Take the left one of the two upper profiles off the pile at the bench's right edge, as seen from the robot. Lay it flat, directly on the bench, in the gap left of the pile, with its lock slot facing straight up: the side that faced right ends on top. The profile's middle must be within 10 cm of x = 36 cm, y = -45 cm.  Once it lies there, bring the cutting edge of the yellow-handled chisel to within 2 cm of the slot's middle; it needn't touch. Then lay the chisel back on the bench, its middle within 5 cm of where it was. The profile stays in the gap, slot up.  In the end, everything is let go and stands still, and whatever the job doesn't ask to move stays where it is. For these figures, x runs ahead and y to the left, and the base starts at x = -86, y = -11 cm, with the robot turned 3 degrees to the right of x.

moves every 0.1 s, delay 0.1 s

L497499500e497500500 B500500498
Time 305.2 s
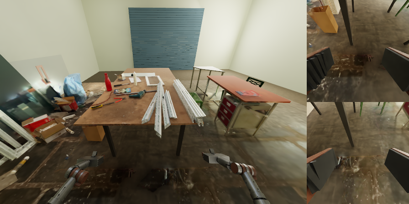C529 R609698383497568574600504500072e616653251 L389699380502568573600499498072e380652249 E500530

R502502499 L488500499e489499500
R502502499 L479498500500499500500e480497500
R502501499 L470494502501498500500e470495501
L462490502501498501500e461491502
L456485503501498501500e453487503
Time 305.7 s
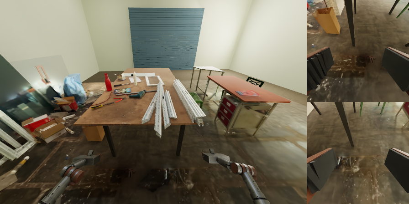C529 R609698383497568574600504500072e616653251 L377695381500567574600499501072e368649250 E500530

L452480505501498500500e447482504
L450475506e442476506
L451469507501499501500e440469508
L453464508e439462509
L458460508500500501500e440455512
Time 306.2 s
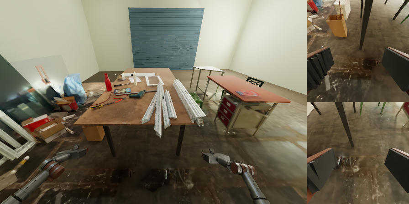C529 R609698383497568574600504500072e616653251 L352680385498565576600498504072e339634254 E500530

L465456509e443448514
L472453510499501500500e447441517
L479452510e453436520
L487453510498502501500e460432523
L496456508496503501500e468429526
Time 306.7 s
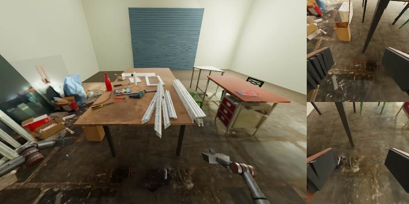C529 R609698383497568574600504500072e616653251 L340655390500567575600496504072e313603264 E500530

L503457508496502501500e476427528
L510461506495502501500e485428529
L515467503494502501500e493431528
L518471502494502502500e500433528
L521475500494502502500e506438527
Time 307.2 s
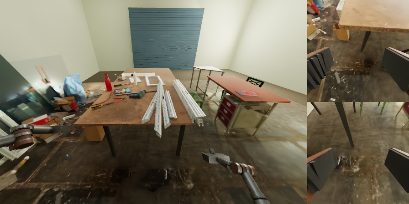C529 R609698383497568574600504500072e616653251 L346635393501573568600497501072e306567278 E500530

L521480498494501502500e511443525
L521487495494501502500e514453523
L520489495495501502500e515458521
L516492495495501502500e516465518
L514495496496501502500e514473515
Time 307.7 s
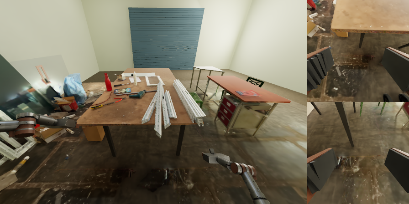C529 R609698383497568574600504500072e616653251 L357627391500580560600499501072e311542289 E500530

L510497497497500502500e512481511
L506499498e507490507
L502500499e503496503
hold
hold
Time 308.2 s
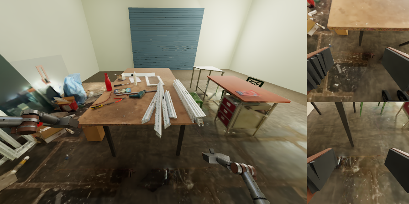C529 R609698383497568574600504500072e616653251 L360627390499581558600500501072e315536293 E500530

hold
hold
R499496500 L504498500499500500460
R499492500499500501500 L507495501499500500460
R499482500498500502500 L515489501500500500473
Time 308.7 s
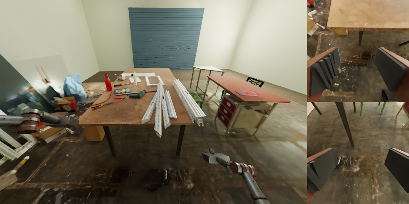C529 R609697382497569573600505500072e616652253 L361625390499582558600500501036e317532294 E500530

R499474500497499502500 L522485501500500500488
R498463501497499502500 L531478501
R498455502496500503500 L536474501
R497450503496499503500 L540471502
R497447503496499503500 L542470502
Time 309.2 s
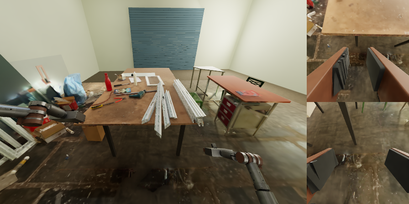C529 R607677381492574566599510501072e618651262 L378613391499582558600500501025e329518300 E500530

R498446502495499504500 L542470502
R498446503496499504500 L542470502e536471508
R497446504496499503494 L543469502e537473506
R497447503495499503494 L543470502
R497446503496499504500 L542471501
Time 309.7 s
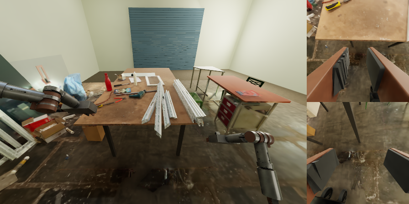C529 R606650381485581557599517502068e622644284 L401597391500582557600500501025e349502304 E500530

R498446504496499504500 L543470501
R497445504496499503500 L543469502
R497446504496499503500 L543470502
R497447507496499504495 L543470502
R497447510496499504495e510457543 L544470502
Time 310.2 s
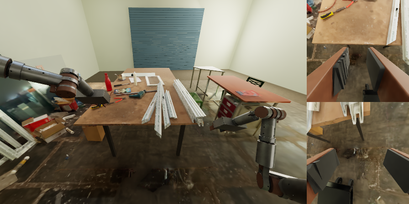C529 R604622382478585548597524501065e624627309 L424580392499582558600500501025e370491304 E500530

R496449514496499504500e512454539 L545470501
R497450517496499504500 L544470501
R496453520496499504500 L542471501
R496455523497498504500 L540473501
R497464519498498503500e508460519 L533479501
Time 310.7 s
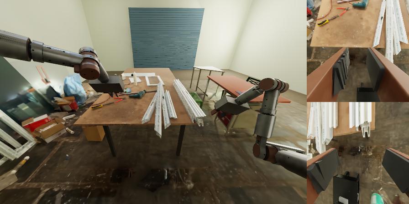C529 R602597391470587540595532501064e626605327 L446564393499582558600500502025e387488304 E500530

R497470515498499502500e511466513 L528483501
R499480510 L519488500
R500488506499500501500 L511493500
R499495502 L505497500
Re505498499
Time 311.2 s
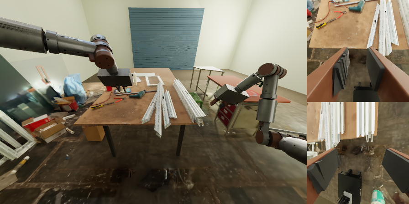C529 R601588396468587537594534501064e628593332 L454558394499581558600500501025e395488304 E500530

Re506499499
hold
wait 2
B504498500
B509495500
B513493500
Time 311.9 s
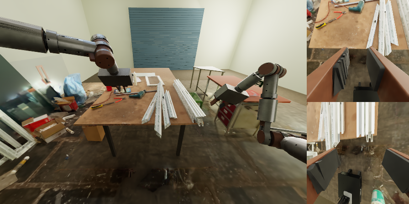C529 R601588396468587537594534501064e630592333 L454558394499581558600500501025e396488305 E500530

B516490500
B517490500
B517489501
B517489501
B516489500
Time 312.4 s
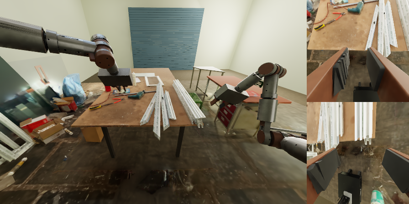C530 R600591397468587537594534502064e628595335 L453561394499581558600500502025e394491304 E500530

B516490500
B516490500
B517490500
B517490500
B517489500
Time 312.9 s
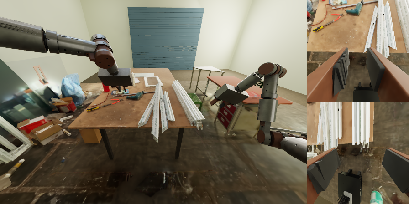C529 R604594400468587537594534503064e633598338 L457564396498581558600500503025e399493306 E500530

B517489501
B517489501
B517490500
B517490500
B517490500
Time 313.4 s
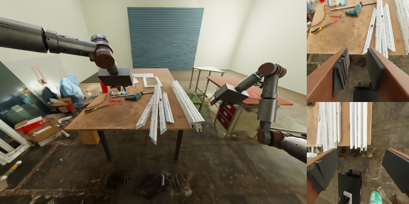C530 R604591396468587537594534502064e632595333 L457561394499581558600500502025e398491304 E500530

B516490500
B516489500
B516489501
B517489501
B517490500
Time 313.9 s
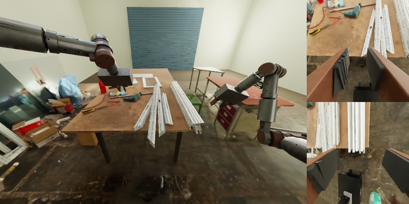C530 R601594397468587537594534501064e629598334 L454564395499581558600500502025e395493305 E500530

B517490500
B517490500
B517489500
B517489500
B517489501
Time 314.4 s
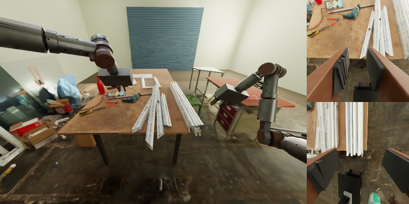C530 R605591393469587538594534499064e631595329 L458560394500581558600500499025e397490305 E500530

B517490501
B516490500
B516490500
B516490500
B517489500
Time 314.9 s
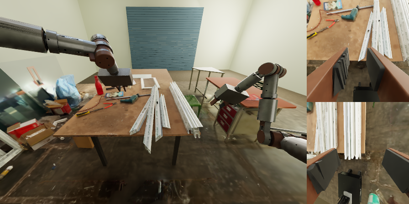C530 R605592397468587537594534502064e633596334 L458562394498581558600500503025e400492303 E500530

B517489500
B517489500
B517490501
B517490501
B517490500
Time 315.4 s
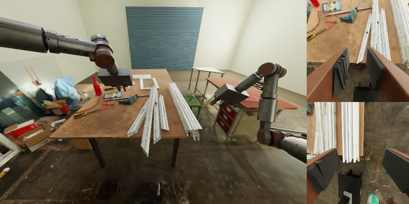C530 R603590396468587537594534502064e631594333 L456560394499581558600500502025e397489304 E500530

B517489500
B516489500
B516489500
B516490500
B517490500
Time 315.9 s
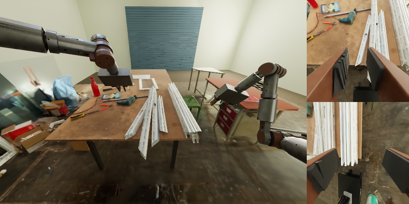C530 R603593395468587537594534501064e631597332 L456563393499581558600500502025e397493304 E500530

B517490500
B517490500
B517489501
B517489501
B517489500
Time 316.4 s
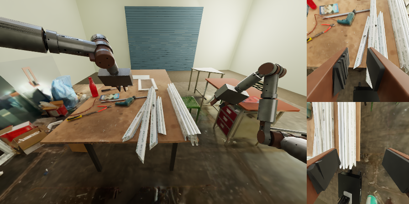C530 R602591396468587537594534502064e631595334 L456561393499581558600500503025e397491303 E500530

B517489500
B517490501
B517490501
B516490500
B516490500
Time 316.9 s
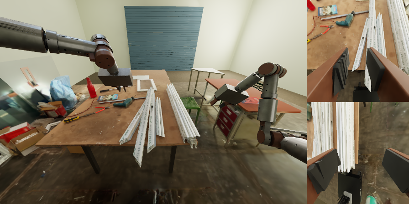C530 R601590398468587537594534502064e630594335 L454560395499581558600500502025e396490304 E500530

B516489500
B517489501
B517489501
B517490500
B517490500
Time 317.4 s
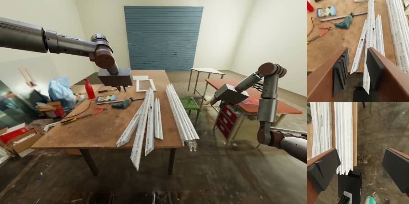C530 R599594398468587537594534502064e628598335 L453564395499581558600500502025e394494305 E500530

B517490501
B517490501
B517489500
B517489500
B516489501
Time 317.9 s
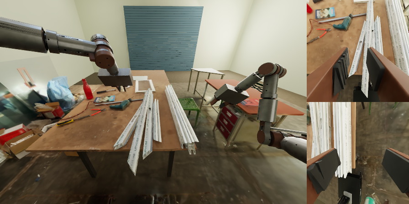C530 R603592397468587537594534502064e631596334 L456562395499581558600500502025e397492305 E500530

B516489501
B516490500
B517490500
B517490501
B517490501
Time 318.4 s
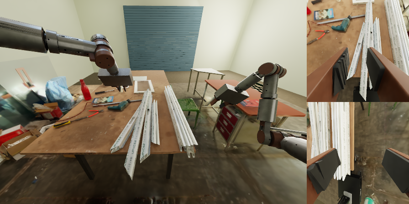C530 R603592397468587537594534502064e632596334 L456562394499581558600500502025e398492304 E500530

B517489501
B517489501
B517489500
B517490500
B517490500
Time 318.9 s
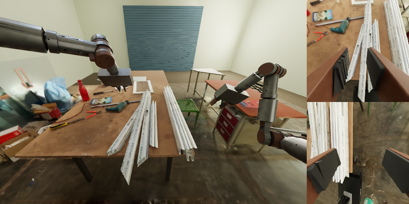C531 R602594395468587537594534502064e631598333 L455564392499581558600500503025e397493301 E500530

B516490500
B516490501
B516489501
B517489500
B517489500
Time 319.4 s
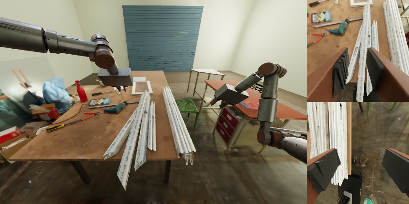C531 R600595395468587537594534503064e629599333 L453565392498581558600500503025e395495301 E500530

B517490501
B517490500
B517490500
B517490501
B517489501
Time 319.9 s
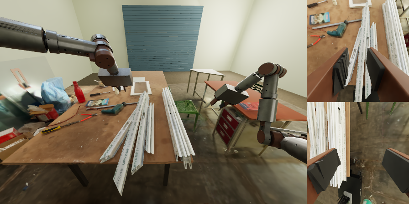C530 R604594395468587537594534502064e632598332 L457564392499581558600500502025e398493302 E500530

B517489501
B516489500
B516489500
B516490500
B517490501
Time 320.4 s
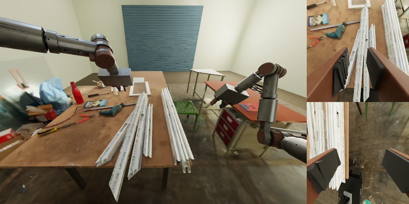C530 R604592397468587537594534502064e632596334 L457561394499581558600500502025e398491304 E500530

B517490501
B517490500
B517489500
B517489501
B517489501
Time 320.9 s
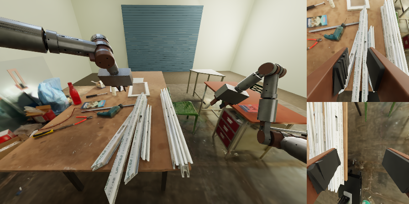C530 R600595396468587537594534502064e628599334 L453564394499581558600500502025e394494304 E500530

B517490500
B517490500
B516490501
B516490501
B516489500
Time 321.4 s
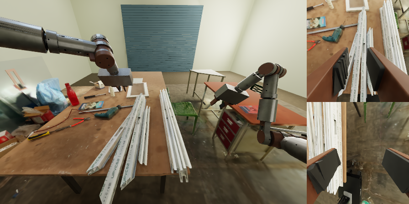C530 R602591397468587537594534502064e630595334 L455561395499581558600500502025e396490305 E500530

B517489500
B517489501
B517489501
B517490500
B517490500
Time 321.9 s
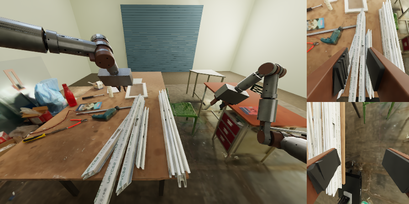C530 R599590399468587537594534503064e628594336 L453560396498581558600500503025e395490305 E500530

B517490501
B517490501
B516489500
B516489500
B516489501
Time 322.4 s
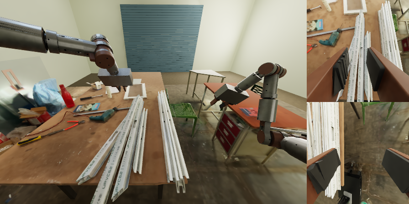C530 R603590395468587537594534502064e631594332 L456560393499581558600500502025e397490303 E500530

B517490501
B517490500
B517490500
B517490501
B517489501
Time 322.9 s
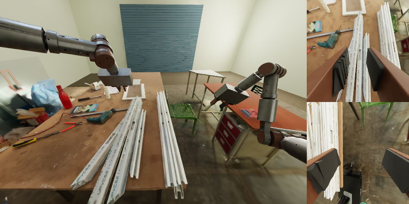C530 R602592396468587537594534501064e630596333 L455562395500581558600500501025e395491306 E500530

B517489500
B517489500
B517489501
B517490501
B516490500
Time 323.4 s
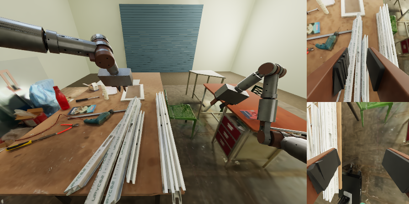C530 R605590396468587537594534502064e633594333 L458560394499581558600500502025e399490304 E500530

B516490500
B516490501
B517490501
B513492500
B508495500
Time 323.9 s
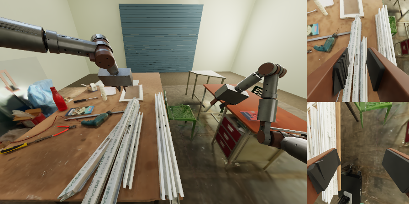C530 R602594396468587537594534500064e629598332 L455564396500581558600500500025e395493306 E500530

B504497500
hold
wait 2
L504503503e504503504
L516511510501501501500e515512513
L532522516502501503500e528524523
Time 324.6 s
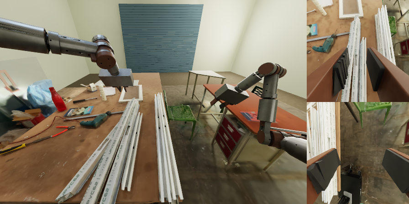C530 R601591397468587537594534503064e630595334 L459564396498581559600501502025e403498308 E500530

L545534520502502504500e539537531
L557547518501503503500e545549533
L563557512501502501500e549558531
L564564505e549565525
L560568496498500498500e546568518
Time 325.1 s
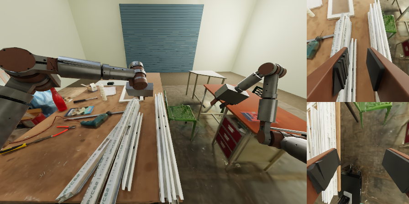C530 R601591397468587537594534502064e630595334 L487587404497579562600504499025e421519320 E500530

L553566489497499497500e540565510
L542558486497499498500e534557503
L530547486497499498500e525544499
L517530490497499499500e514527499
L507511495e506510499
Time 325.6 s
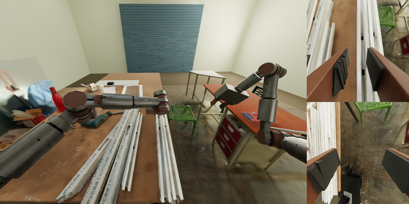C530 R601591397468587537594534502064e630595334 L507614399499582558600500502025e438544324 E500530

L501503499
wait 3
L500502500
L500505501
L498509502
L497513503
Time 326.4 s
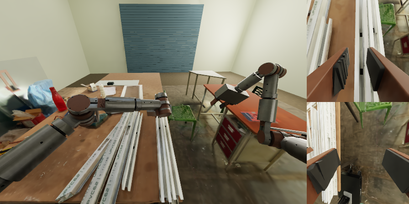C530 R601591397468587537594534502064e630595334 L507616399499582558600500502025e439547324 E500530

L499509501
L499509502
L498512503501500499500
L498509502
L498509502
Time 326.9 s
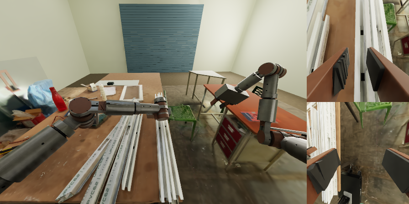C530 R601591397468587537594534502064e630595334 L507621400500581558600499502025e438550325 E500530

L499512502
L499509501
L499508500
L500511500
L500513500
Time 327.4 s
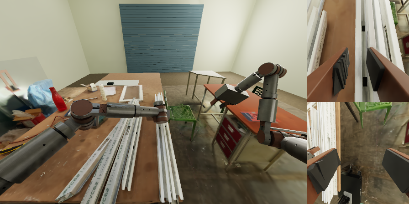C530 R601591397468587537594534502064e630595334 L506627401500581558600500501025e438553326 E500530

L500512500
L499509500
L499507500
L500504500500500500475
L500501500500500500475
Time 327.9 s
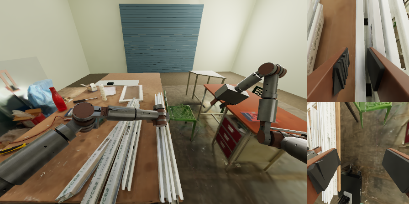C530 R601591397468587537594534502064e630595334 L506631401500581558600499502013e438555326 E500530

L500500500500500500488
L500500500500501501488e499505501
L500500500500501501488
L500498499
L500492500
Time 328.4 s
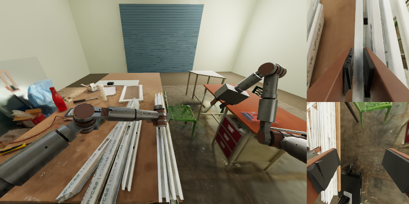C530 R601591397468587537594534502064e630595334 L506630401499581558600500502013e435555327 E500530

L498487500500500497490
L497483500500499494490
L492485501500500489490
L490488502500500484490
L486489503500499483490
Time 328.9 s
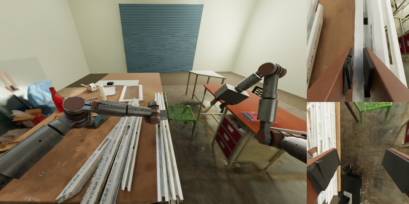C530 R601591397468587537594534502064e630595334 L504625400513581557599484501013e423552331 E500530

L487489501500499482490
L487490501500500482490
L486490502500500483490
L486490502500499483490
L486490502500499482490
